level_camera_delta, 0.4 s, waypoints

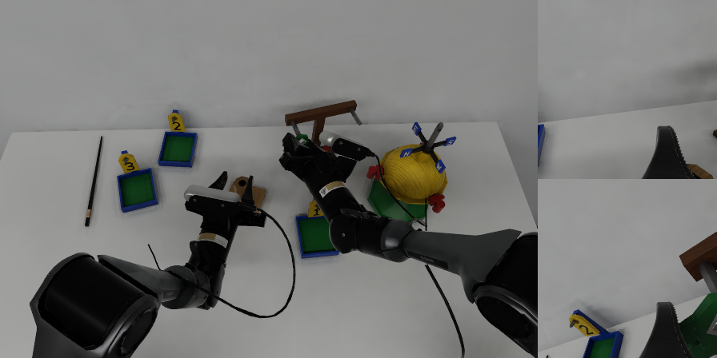R 56 617 452, -35 21 91, 77 61 16, 43. L -60 651 389, 23 13 96, 97 0 -24, 44. Camera 782, 0 86 52, 100 0 0

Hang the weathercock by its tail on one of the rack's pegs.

R501505503501499498495 L500500500500501501501
